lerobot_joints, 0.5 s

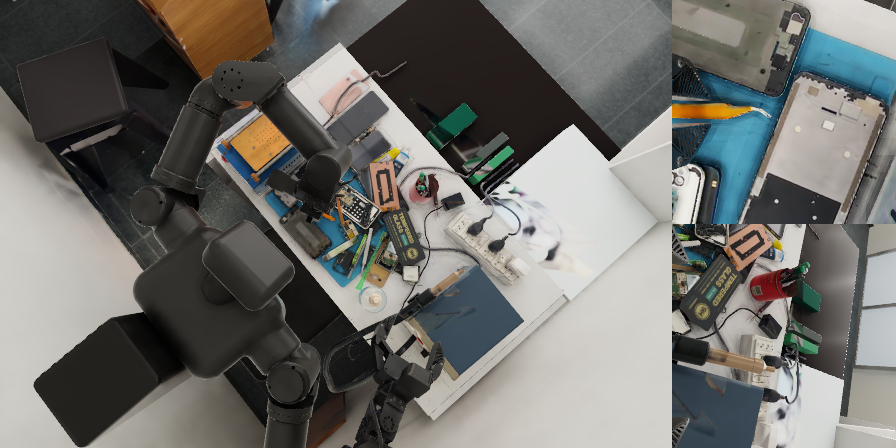R joints 74 -42 -131 -148 -132 66 -1, 263 -323 273, 76 25 -60, 30 -95 -2, 103. L joints 73 156 74 -112 -27 -67 -55, 274 49 16, 0 0 -100, 92 39 0, 18. Camera 190 -130 1224, 8 10 -99, 77 -64 0
{"right_j1.pos": 74.2, "right_j2.pos": -41.9, "right_j3.pos": -130.8, "right_j4.pos": -148.2, "right_j5.pos": -132.1, "right_j6.pos": 65.7, "right_j7.pos": -1.2, "right_grip.pos": 100, "left_j1.pos": 72.7, "left_j2.pos": 156.1, "left_j3.pos": 74.0, "left_j4.pos": -111.9, "left_j5.pos": -26.7, "left_j6.pos": -67.4, "left_j7.pos": -54.9, "left_grip.pos": 17}

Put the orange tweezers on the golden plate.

{"right_j1.pos": 74.2, "right_j2.pos": -41.9, "right_j3.pos": -130.8, "right_j4.pos": -148.2, "right_j5.pos": -132.1, "right_j6.pos": 65.7, "right_j7.pos": -1.2, "right_grip.pos": 100, "left_j1.pos": 73.0, "left_j2.pos": 156.0, "left_j3.pos": 74.0, "left_j4.pos": -111.8, "left_j5.pos": -26.9, "left_j6.pos": -67.4, "left_j7.pos": -54.8, "left_grip.pos": 15}
